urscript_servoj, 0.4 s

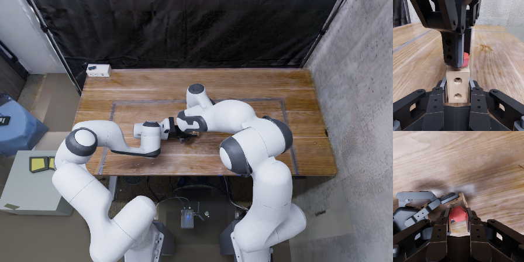R joints 19 26 6 -117 -2 142 -5, 539 -1 91, -2 1 -100, -24 -97 0, 22. L joints 49 67 -54 -120 -51 150 101, 537 10 31, 12 -94 -31, -99 -13 2, 28. Camera -91 2 1246, 46 0 -89, -1 -100 0
servoj([0.3326, 0.4454, 0.0970, -2.0445, -0.0435, 2.4742, -0.0851]) # right
rq_move(188) # right
servoj([0.8556, 1.1701, -0.9433, -2.1016, -0.8986, 2.6258, 1.7635]) # left
rq_move(171) # left

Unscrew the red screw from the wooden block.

servoj([0.3304, 0.3519, 0.1078, -2.0724, -0.0564, 2.4413, -0.1223]) # right
rq_move(254) # right
servoj([0.8552, 1.1564, -0.9454, -2.1086, -0.9008, 2.6526, 1.7673]) # left
rq_move(254) # left
